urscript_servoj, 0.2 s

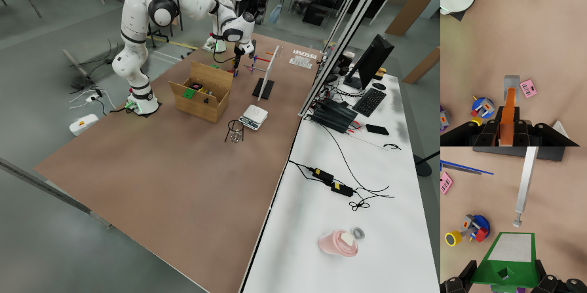R joints 17 25 32 -102 13 128 19, 412 5 212, -22 32 -92, 31 -87 -37, 78. L joints -26 -42 6 -149 2 111 -146, 328 416 336, 6 -8 -100, 82 57 1, 15. Camera 847 -1159 868, -23 55 -81, 88 47 7
servoj([0.2899, 0.4318, 0.5566, -1.7741, 0.2213, 2.2304, 0.3265]) # right
rq_move(28) # right
servoj([-0.4602, -0.7304, 0.1089, -2.5946, 0.0411, 1.9388, -2.5514]) # left
rq_move(212) # left

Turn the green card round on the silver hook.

servoj([0.3215, 0.4820, 0.5123, -1.6947, 0.2268, 2.1730, 0.5239]) # right
rq_move(145) # right
rq_move(255) # left
